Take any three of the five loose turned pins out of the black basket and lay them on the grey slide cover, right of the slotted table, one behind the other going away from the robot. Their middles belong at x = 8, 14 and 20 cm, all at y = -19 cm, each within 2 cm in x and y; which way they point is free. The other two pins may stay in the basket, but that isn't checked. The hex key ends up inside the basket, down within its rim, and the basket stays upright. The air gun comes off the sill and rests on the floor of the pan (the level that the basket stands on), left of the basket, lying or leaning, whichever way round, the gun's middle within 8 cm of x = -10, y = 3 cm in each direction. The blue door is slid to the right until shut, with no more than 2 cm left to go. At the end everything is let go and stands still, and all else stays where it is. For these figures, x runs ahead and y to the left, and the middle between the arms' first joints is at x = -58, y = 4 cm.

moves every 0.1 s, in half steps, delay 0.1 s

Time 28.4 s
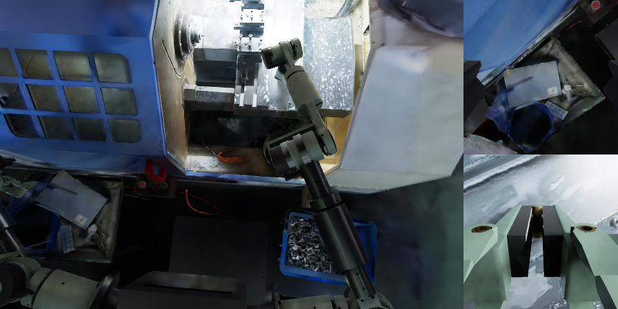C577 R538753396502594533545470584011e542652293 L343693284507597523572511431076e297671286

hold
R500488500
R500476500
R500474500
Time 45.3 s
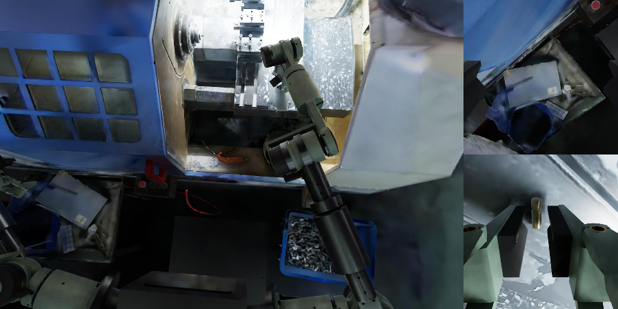C577 R537753381501598519445485582016e541647291 L343693284507597523572511431076e297671286

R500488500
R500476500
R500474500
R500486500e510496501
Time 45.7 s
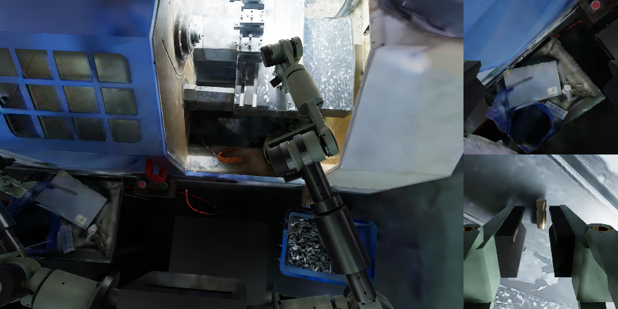C577 R537751380501598518445486582017e541646291 L343693284507597523572511431076e297671286

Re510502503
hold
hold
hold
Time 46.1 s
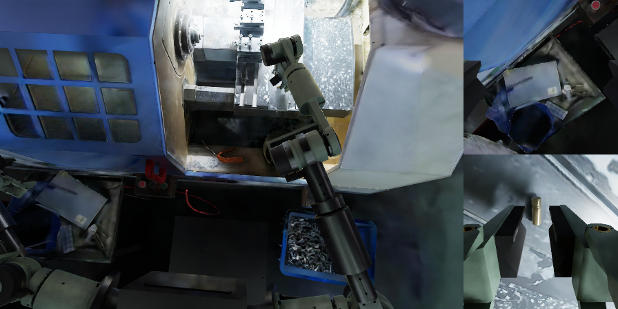C577 R536750381501598518445485582017e542645291 L343693284507597523572511431076e297671286

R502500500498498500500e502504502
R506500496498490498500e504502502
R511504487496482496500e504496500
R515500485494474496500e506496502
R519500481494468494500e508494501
